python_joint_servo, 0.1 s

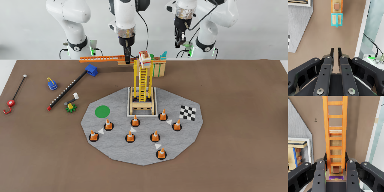R joints -23 -51 66 -143 48 109 100, 264 -85 130, 0 0 -100, -100 -6 0, 32. L joints -46 -39 -1 -149 -1 111 42, 248 167 216, 0 -1 -100, -100 -7 0, 11. Camera 1055 -45 890, -59 4 -81, 3 100 3
right.servo_j([-0.404, -0.889, 1.150, -2.497, 0.843, 1.897, 1.749])
right.gripper.move(0.032)
left.servo_j([-0.806, -0.689, -0.023, -2.608, -0.022, 1.943, 0.727])
left.gripper.move(0.011)

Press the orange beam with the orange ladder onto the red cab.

right.servo_j([-0.408, -0.885, 1.159, -2.503, 0.852, 1.910, 1.743])
right.gripper.move(0.000)
left.servo_j([-0.806, -0.688, -0.023, -2.608, -0.022, 1.943, 0.726])
